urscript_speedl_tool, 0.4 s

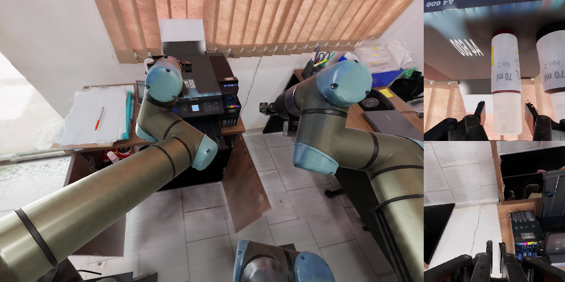R 230 423 415, -2 82 57, -100 0 -3, 10. L -121 374 581, -12 42 90, -99 -1 -13, 53. Camera 988, 6 83 56, 100 -7 0

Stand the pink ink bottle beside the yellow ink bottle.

speedl(in_tool([0.000, 0.000, 0.000, 0.00, 0.00, 0.00]), a=5) # right
rq_move(227) # right
speedl(in_tool([0.055, 0.001, -0.141, 0.00, 0.00, 0.00]), a=5) # left
rq_move(98) # left
